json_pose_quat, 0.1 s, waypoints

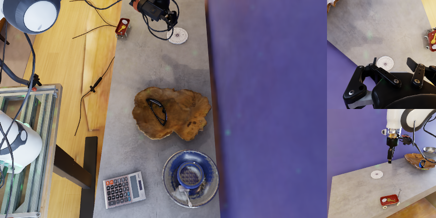R 536 473 159, 4 4 -100, -71 70 0, 88. Camera 492 -321 937, 3 45 -89, 100 -7 0
{"arm": {"position": [0.536, 0.473, 0.159], "rotation": [0.024, -0.386, 0.922, 0.010], "gripper": 0.088}}

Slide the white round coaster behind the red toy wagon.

{"arm": {"position": [0.529, 0.467, 0.159], "rotation": [0.024, -0.381, 0.924, 0.010]}}
